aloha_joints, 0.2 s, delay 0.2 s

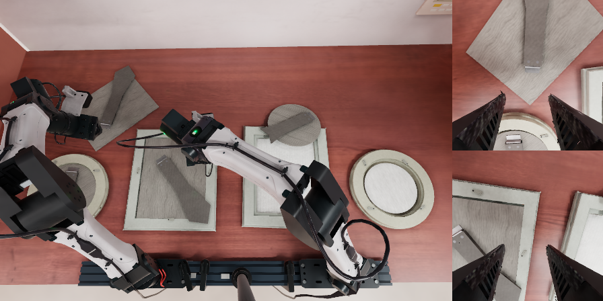R joints 51 127 107 -61 14 45, 320 93 78, 26 -2 -96, 10 -99 5, 66. L joints 31 119 92 -49 11 40, 404 461 74, 31 -4 -95, -17 -99 -2, 66. Camera 64 34 795, 34 1 -94, 0 -100 -2
[0.550, 2.077, 1.606, -0.860, 0.196, 0.706, 0.71, 0.898, 2.217, 1.867, -1.066, 0.238, 0.789, 0.71]

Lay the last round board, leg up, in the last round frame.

[0.432, 2.306, 1.962, -0.973, 0.170, 0.594, 0.72, 0.782, 2.191, 1.848, -1.118, 0.281, 0.937, 0.72]
